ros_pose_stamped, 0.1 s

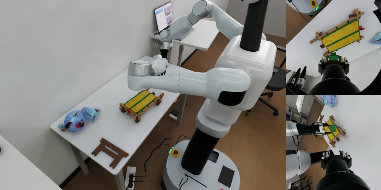R 477 -208 174, -32 57 -75, 58 -51 -64, 57. L 539 -49 147, 48 -19 -86, 57 81 13, 49. Camera -2 800 962, 41 -62 -67, -84 -55 0
right_pose: {position: {x: 0.4768, y: -0.2081, z: 0.1739}, orientation: {x: -0.868, y: -0.352, z: 0.045, w: 0.348}}
right_gripper: {position: 0.0568}
left_pose: {position: {x: 0.5388, y: -0.0489, z: 0.1472}, orientation: {x: 0.308, y: 0.913, z: -0.016, w: 0.266}}
left_gripper: {position: 0.0495}

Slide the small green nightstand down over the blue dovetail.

right_pose: {position: {x: 0.4773, y: -0.2079, z: 0.1743}, orientation: {x: -0.868, y: -0.352, z: 0.044, w: 0.348}}
right_gripper: {position: 0.0579}
left_pose: {position: {x: 0.5558, y: -0.0454, z: 0.1500}, orientation: {x: 0.241, y: 0.943, z: -0.014, w: 0.227}}
left_gripper: {position: 0.0083}
